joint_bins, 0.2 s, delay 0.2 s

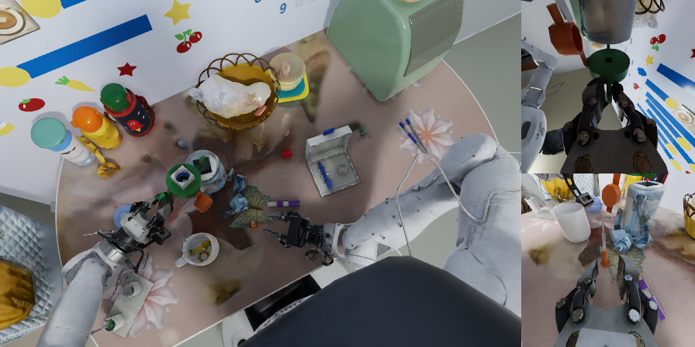R joints -35 -36 -37 -108 -26 35 -47, 273 -84 56, 71 67 -20, 69 -73 1, 34. L joints 33 -47 -1 -65 -128 35 -54, 451 98 168, 25 -97 6, 97 25 0, 8. Camera 213 -20 914, 22 -14 -97, -54 -84 0

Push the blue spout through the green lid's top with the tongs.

137 151 123 114 128 118 135 81 127 129 128 126 128 128 129 0
